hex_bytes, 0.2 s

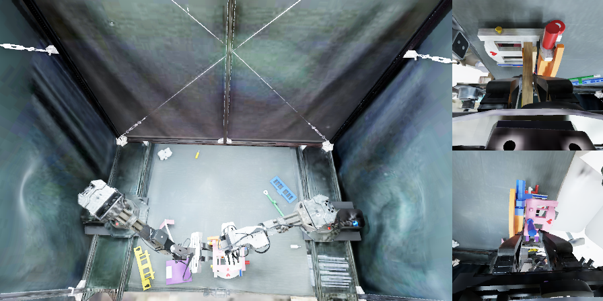R 32 962 96, 1 100 0, 16 0 -99, 31. L -23 1108 93, 71 70 1, -2 1 100, 15. Camera 1215, 2 88 47, 100 -2 0

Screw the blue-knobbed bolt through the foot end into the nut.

80A80580B800800800C868008008008007FF80BFFF
